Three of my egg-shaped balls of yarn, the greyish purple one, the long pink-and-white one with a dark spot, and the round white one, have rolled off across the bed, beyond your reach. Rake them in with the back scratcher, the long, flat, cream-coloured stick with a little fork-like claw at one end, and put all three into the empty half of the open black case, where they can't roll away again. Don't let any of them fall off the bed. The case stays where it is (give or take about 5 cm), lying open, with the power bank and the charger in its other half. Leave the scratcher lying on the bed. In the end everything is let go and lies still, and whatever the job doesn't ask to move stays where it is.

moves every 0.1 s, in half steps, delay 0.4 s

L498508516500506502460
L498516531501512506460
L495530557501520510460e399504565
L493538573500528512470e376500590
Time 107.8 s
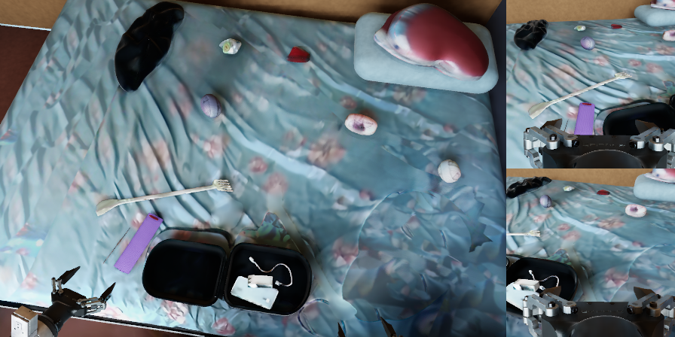C562 R563752282487559580599503514104e536711139 L403751308530557576593501463104e393715163

L488552592498536516482
L486558609500540518491
L483564617501542520500
L483566617501540520500
L481564617499540520500
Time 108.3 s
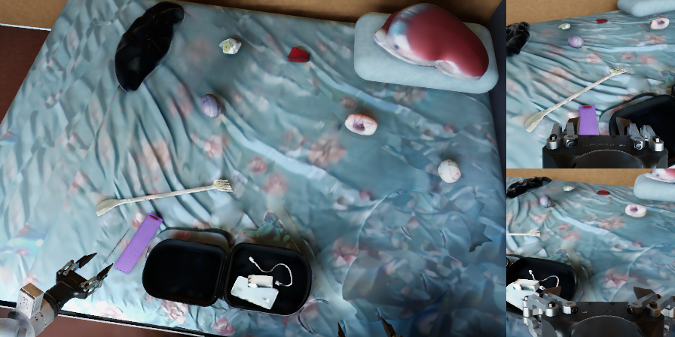C562 R563752282487559580599503514104e536711139 L402757320538560570584508447050e375715177

L481564617499540520500e456476679
L477562620501540520500
L477564618501540520500
L482564613500536518500
L492564608500530514500
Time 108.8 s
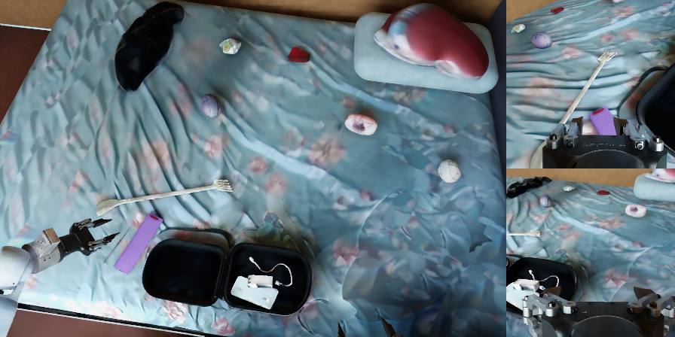C562 R563752282487559580599503514104e536711139 L400772348552567553556521420045e353714218

L502568582499520508500
L508566560499512506500
L508556529499504504500
L508538515
L501520506
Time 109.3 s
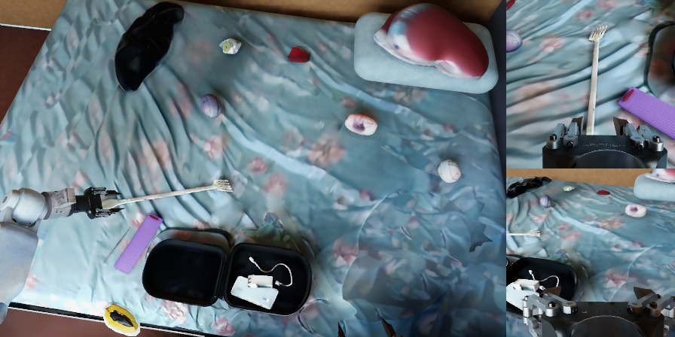C562 R563752282487559580599503514104e536711139 L397789374555575536522528407045e360716256

L502506504
hold
hold
hold
hold
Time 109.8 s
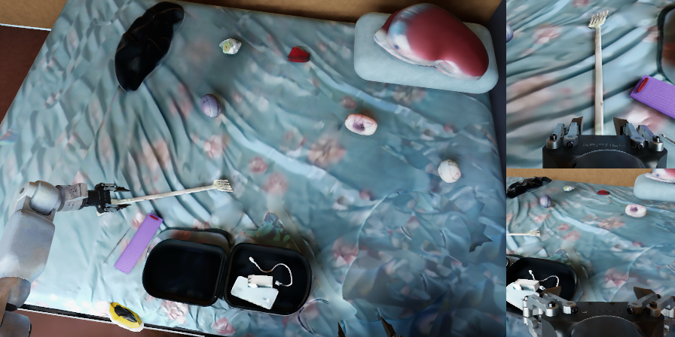C562 R563752282487559580599503514104e536711139 L398799380555577534519528406045e369717268

L511516505500502500486
L517532510500502500486
L519538510498500500490
L513536508
L507528505
L502526502
L498514500
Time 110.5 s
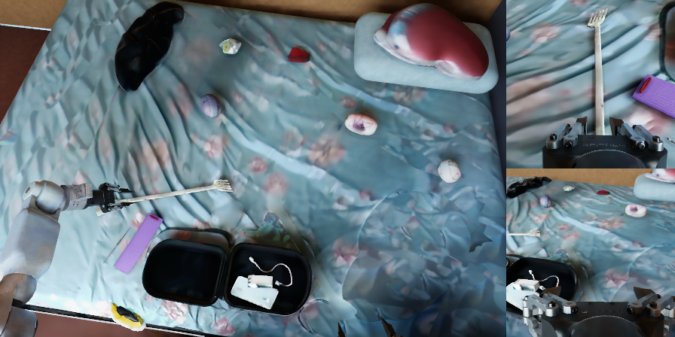C562 R563752282487559580599503514104e536711139 L401803381555577533518528406032e372718271

L498510500
L498510498
L498510498
L498510500
L498510500
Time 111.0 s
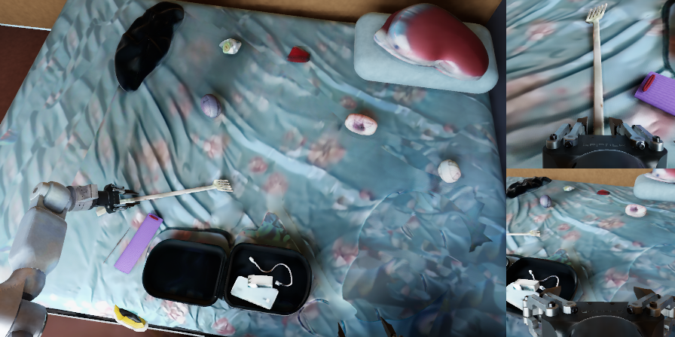C562 R563752282487559580599503514104e536711139 L403807382556576533517528406032e375719274

L498510498
L498510498
L498510498
L498510498
L498510500
L498510500
L498510498
L498510498500498500468
L498508498500498500468
L495504505502498500479
L493500511502496502488
L493498511504496501488
L493498509504496501488
L493498509e505498507
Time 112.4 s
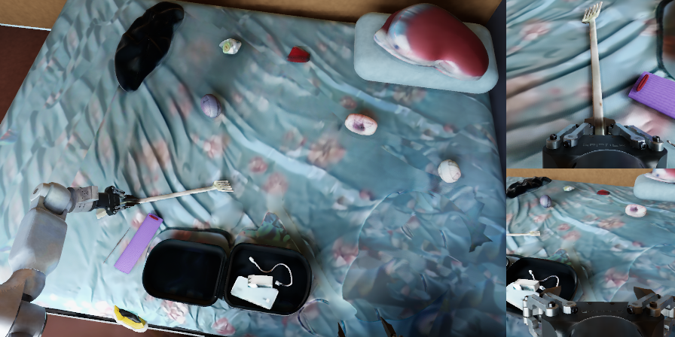C562 R563752282487559580599503514104e536711139 L403808380556577531516526405014e375719273

L493498509e507498509
L493498509e507496511
L493498509e508496513
L493498509e506494513
L493498509e506494513
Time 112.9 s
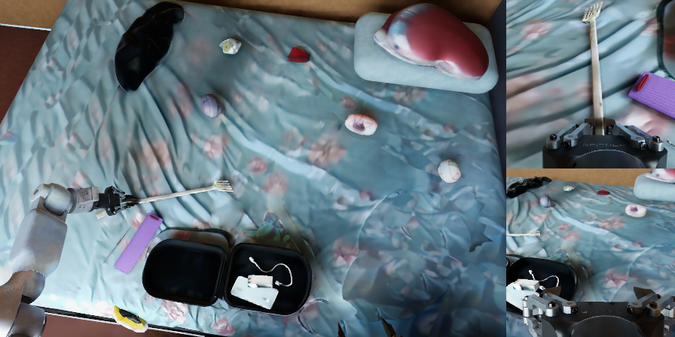C562 R563752282487559580599503514104e536711139 L403808380556577531516527405014e375719272

L493498509e506494513
L493498509e508496513
L493498509e508496513
L493478509
L495458509
L507426523508502501490
L518408534514506500490
L541400565529510502490
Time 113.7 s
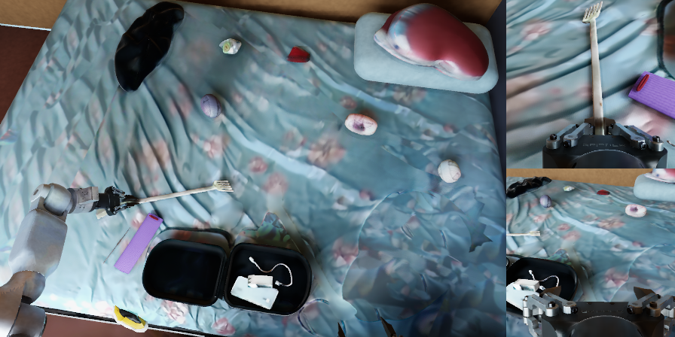C562 R563752282487559580599503514104e536711139 L403808380555577532517527405014e374719272

L552402590539510505490
L561402599545510508490
L561404597546510512490
L561406597548508516490
L565406599551504520490
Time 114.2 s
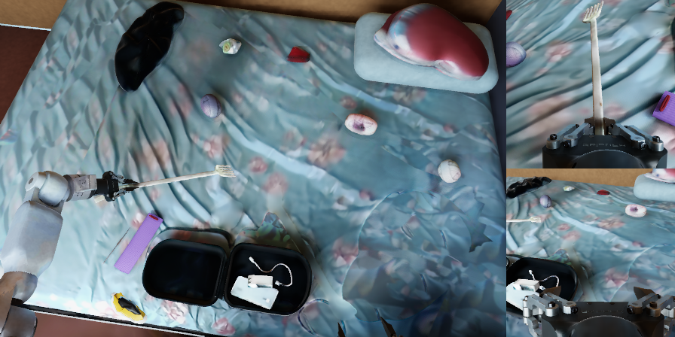C562 R563752282487559580599503514104e536711139 L407790391554573541513541410014e371718271

L572408594552504526490
L576408591554504531490
L575402583557506537490e538506525
L570402574558506543490e536502528
L562398561556510545490
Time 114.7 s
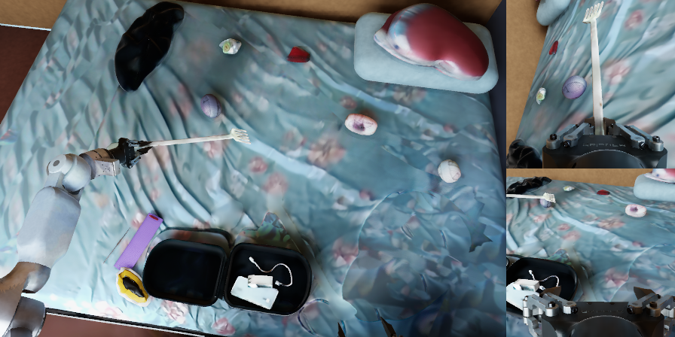C562 R563752282487559580599503514104e536711139 L420767417546558567499576435014e376717276

L555400551555512550490
L542404541551514552490
L540412531549514554490
L527420525546516557490
L523428521542516559490
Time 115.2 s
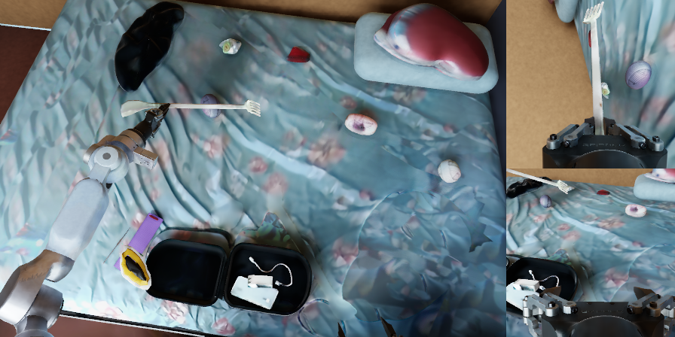C562 R563752282487559580599503514104e536711139 L435743436534532589463591481013e383716283

L512438519538516562490
L514448512536518564490
L503468510530518565490
L497482506527518567490
L493494505520516560490
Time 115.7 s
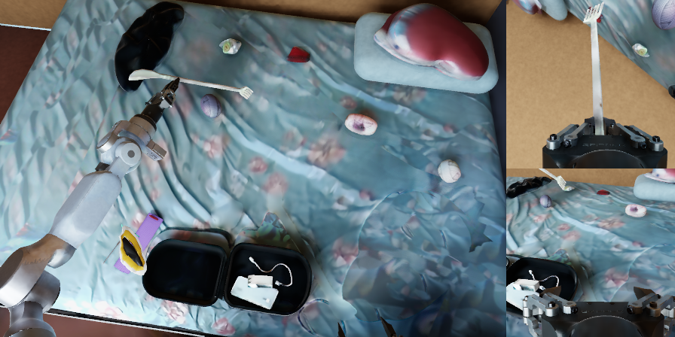C562 R563752282487559580599503514104e536711139 L445722443537511592423559524013e383708289

L491498505516514550490
L490500503510510535490
L490500503507506523490
L492498501503502512490
L494498501
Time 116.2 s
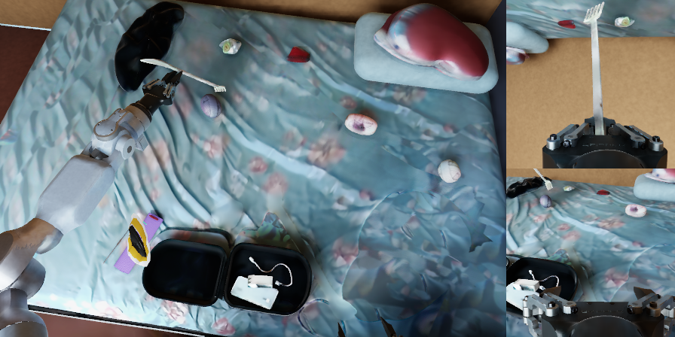C562 R563752282487559580599503514104e536711139 L447716445546512588411502546013e379697294

L494498501
L496498501
L496498501
L496498501
hold
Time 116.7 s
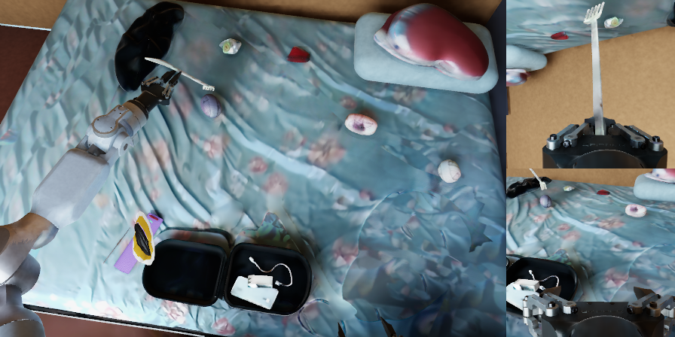C562 R563752282487559580599503514104e536711139 L446717445548516586414487550013e379693295

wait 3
L503516512
L509534521
L516562534498502502490
L518578544
L512582549497502504490
L508578549493500505490
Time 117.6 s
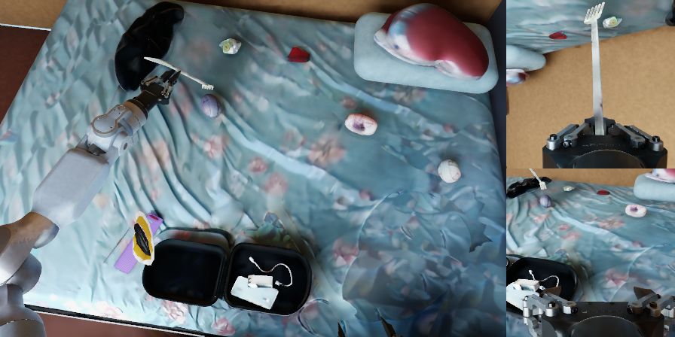C562 R563752282487559580599503514104e536711139 L446718446548515587414487549013e382693297

L494534535485498506490
L486494518479496509490
L482466500479498509490
L496466484479500509490
L496476456485502506490
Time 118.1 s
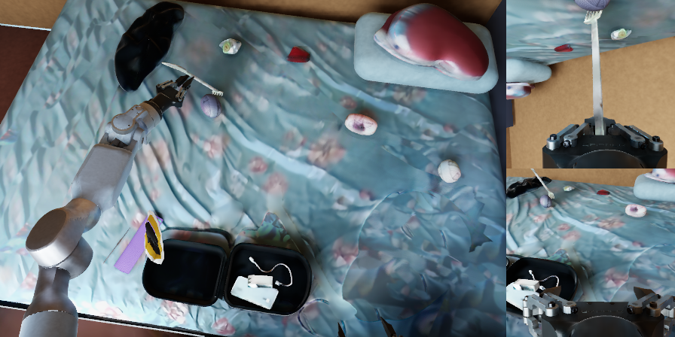C562 R563752282487559580599503514104e536711139 L453735455551520584417487554013e402694305

L492480435490502503490
L485494415494504501490
L490496406
L496500424
L501502443
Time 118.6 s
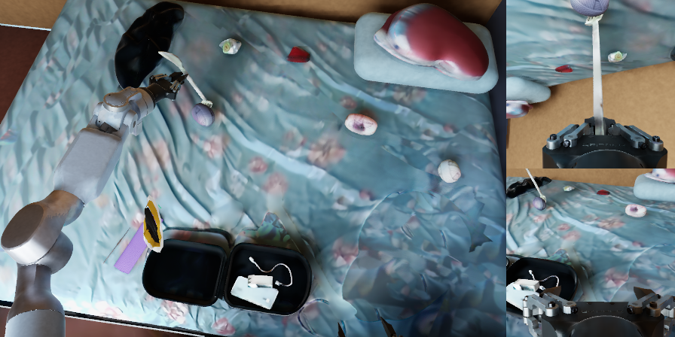C562 R563752282487559580599503514104e536711139 L447730452546538580416490553013e393688304

L506500471
L504500487
hold
hold
hold
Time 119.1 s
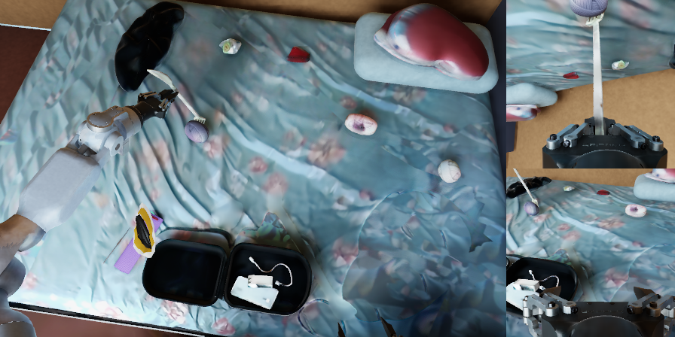C562 R563752282487559580599503514104e536711139 L443729436547540579417491554013e373690293

hold
L504502503492498503490
L509500509485498508490
L503490473491500507490
L485490433
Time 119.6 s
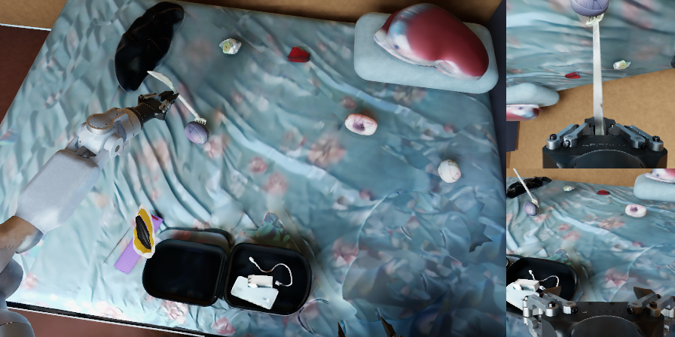C562 R563752282487559580599503514104e536711139 L444729435547539579417491555013e372689292

L470502403
L474506392
L482502389
L480500390
L481498398
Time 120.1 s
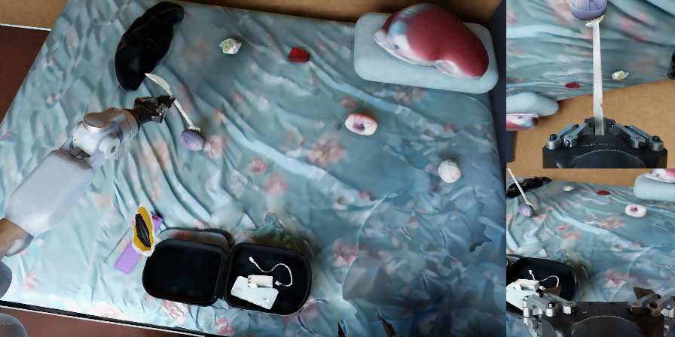C562 R563752282487559580599503514104e536711139 L440729427544547577416491553013e367687288

L482500406
L489500431
L494502450
L501498476
L501500492
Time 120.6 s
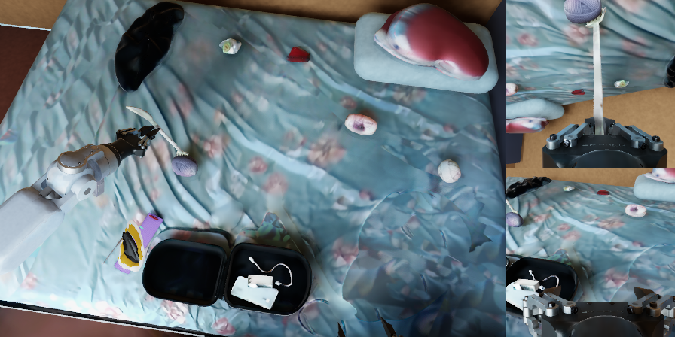C562 R563752282487559580599503514104e536711139 L432729402544547577416491554013e350684270

Le502510498
hold
L504500499
L506500499
L504500499
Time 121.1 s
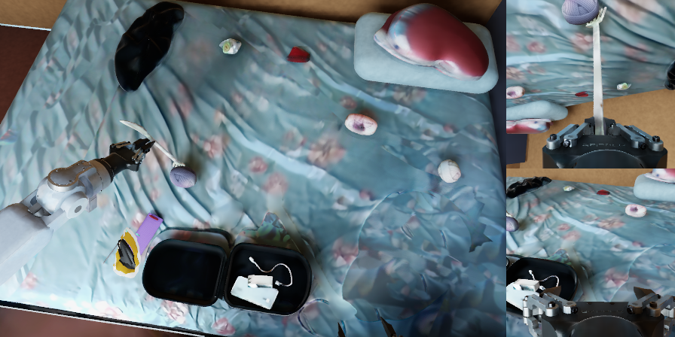C562 R563752282487559580599503514104e536711139 L430729394545547576417491554013e345681263

hold
hold
hold
L501480504
L499460508
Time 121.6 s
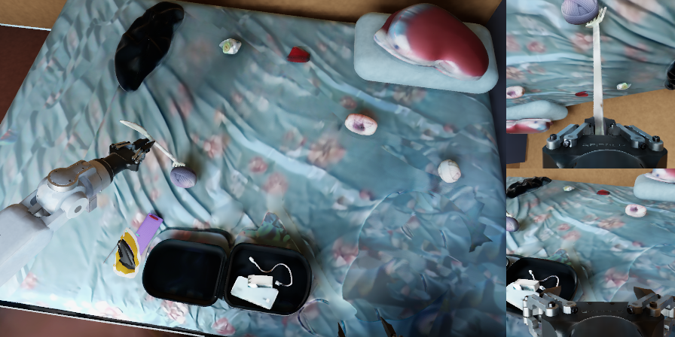C562 R563752282487559580599503514104e536711139 L431729394545547576417491554013e345682262

L498424516499500496490
L497402521499500492490
L503412512495498474490
L512438498487496459490
L518486482479496446490
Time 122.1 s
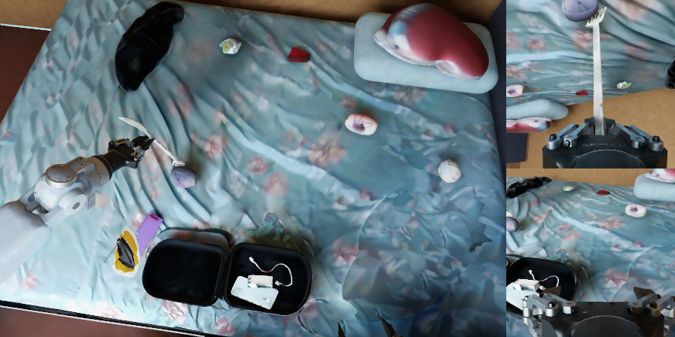C562 R563752282487559580599503514104e536711139 L431725394545547575417492555013e345681263

L521510473476496437490
L509530477473492433490
L502526486473488433490
L497530490472484435490
L499532492472484435490e506546481
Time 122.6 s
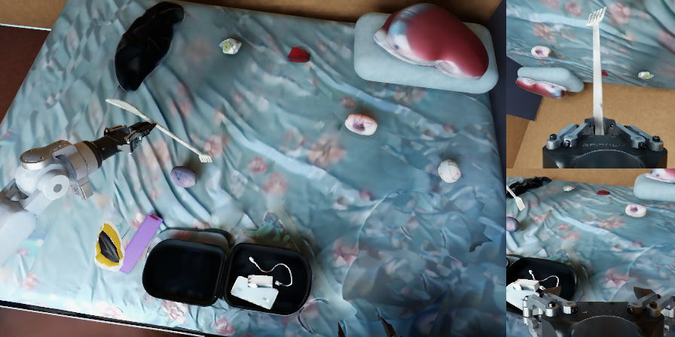C562 R563752282487559580599503514104e536711139 L437710393560537571420528553013e345681262

L505540495471484433490e512560486
L504546499471484433490
L508558501469484433490
L514564500469482433490
L524572497470482435490
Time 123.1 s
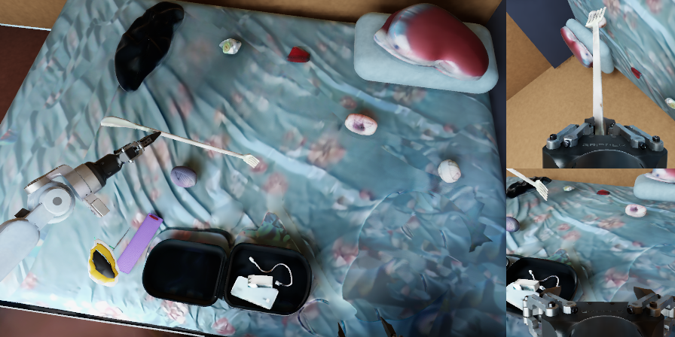C562 R563752282487559580599503514104e536711139 L439714390568513572450581532013e345688257

L528574498470482435490
L534576498471482433490e568606481
L538580497471480433490e581612474
L538582499469476433490
L540580501470472435490
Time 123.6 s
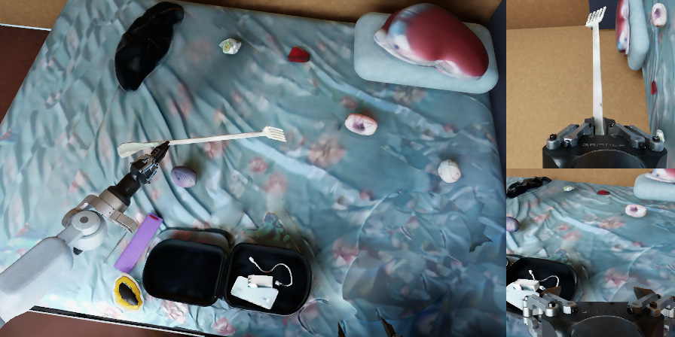C562 R563752282487559580599503514104e536711139 L444728390558493581506600504013e353706255

L543578503472470437490
L545582502470468439490
L539582505469462443490
L537578507467460446490e650562477
L534576510463458448490e650542489
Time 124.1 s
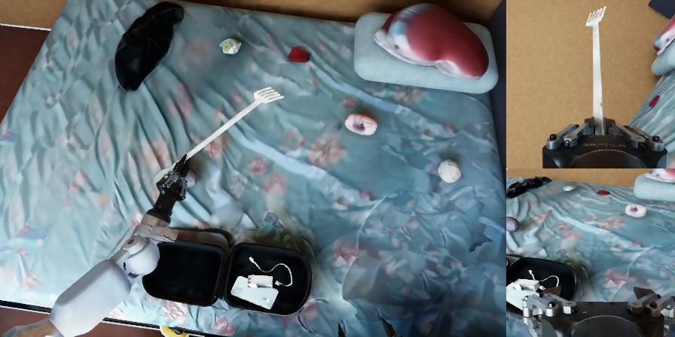C562 R563752282487559580599503514104e536711139 L454746390532488594562577489013e376731250

L524578511460454453490
L526570513456456457490
L528566511454458457490e607488551
L529562504449464460490e552470592
L539554503447470464490
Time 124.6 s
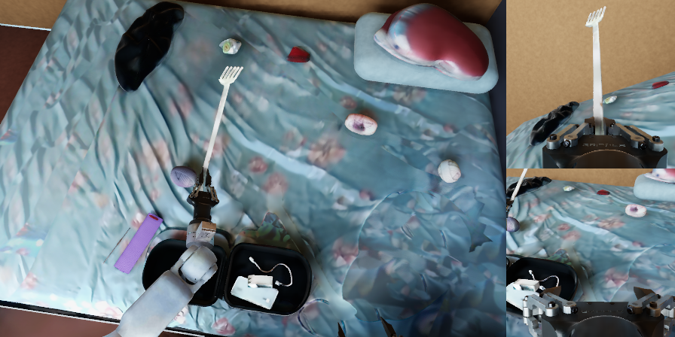C562 R563752282487559580599503514104e536711139 L463767391495511599594535501013e409746247

L547554502456480469490
L544568498462486475490
L516586498480492488490e499470553
L499584506
L490576499
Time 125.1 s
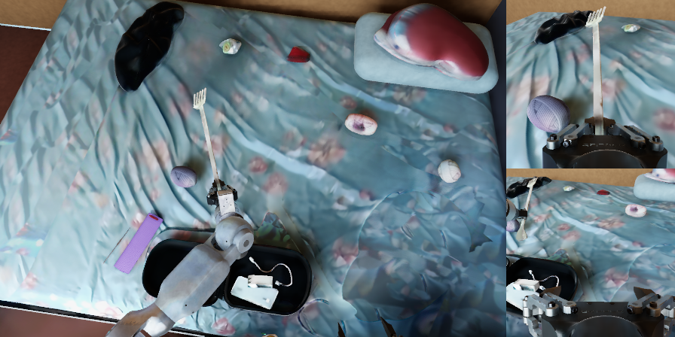C562 R563752282487559580599503514104e536711139 L472786390477559577597505525013e430742262

L490558497
L500534502e493488521
L500526502e489486524
L493510507
L493504505
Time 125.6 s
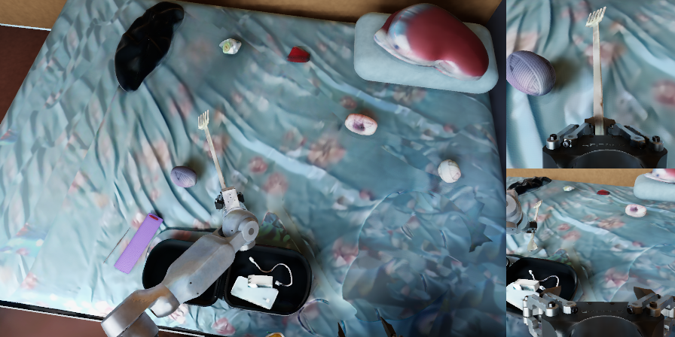C562 R563752282487559580599503514104e536711139 L475805390479570568596500529013e432737272

L496500502
L496500502
L496500502
L496500502
hold
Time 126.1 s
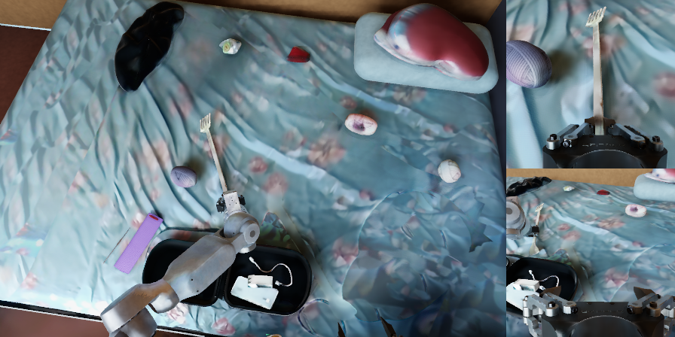C562 R563752282487559580599503514104e536711139 L476809390479570568596500529013e431735275

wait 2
L500500500498500500528
L500500500498500500528
L500500500500500500523
L500502498500500500507
hold
